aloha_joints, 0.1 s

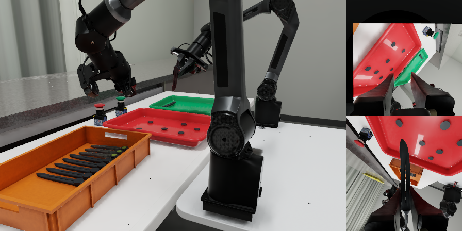R joints 2 80 -48 62 58 53, 276 -117 186, 28 77 -58, -91 3 -40, 12. L joints -4 100 -64 -58 60 -18, 331 100 163, 11 -73 -67, 61 -48 63, 31. Camera -89 745 293, 39 -88 -27, -91 -41 0
[-0.073, 1.752, -1.111, -1.005, 1.040, -0.315, 0.31, 0.041, 1.398, -0.833, 1.074, 1.014, 0.921, 0.12]

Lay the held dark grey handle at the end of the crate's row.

[-0.132, 1.797, -1.103, -1.188, 1.122, -0.357, 0.32, 0.083, 1.422, -0.837, 1.328, 1.032, 0.770, 0.04]
